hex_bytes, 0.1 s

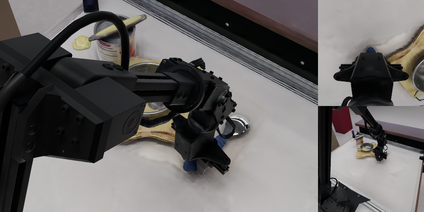R 54 604 339, -2 100 0, -67 -1 74, 23. Camera 621, 0 82 58, 100 0 0

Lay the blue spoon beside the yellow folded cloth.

7F67F98008008008005C4
